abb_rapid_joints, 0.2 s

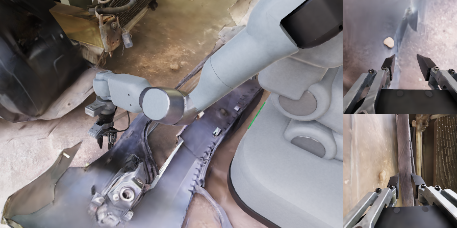R joints -43 42 -72 67 -12 -12 71, 387 -254 148, 93 35 -10, 11 -1 99, 23. L joints 26 -69 9 -42 -115 -21 -73, 502 382 58, -6 35 -94, 99 11 -2, 43. Camera -46 689 954, 37 -53 -76, -82 -57 0
T_ROB_R: MoveAbsJ [-42.9,42.2,-72.4,67.2,-11.6,-11.8,71.3], vmax, fine, tool0;
T_ROB_R: g_MoveTo 23.0;
T_ROB_L: MoveAbsJ [26.2,-69.2,9.2,-42.4,-115.1,-20.5,-73.5], vmax, fine, tool0;
T_ROB_L: g_MoveTo 43.1;

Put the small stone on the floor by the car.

T_ROB_R: MoveAbsJ [-43.2,42.0,-72.2,67.3,-11.6,-11.9,70.9], vmax, fine, tool0;
T_ROB_R: g_MoveTo 0.0;
T_ROB_L: MoveAbsJ [25.4,-70.2,9.7,-38.5,-114.7,-20.6,-74.1], vmax, fine, tool0;
T_ROB_L: g_MoveTo 44.7;
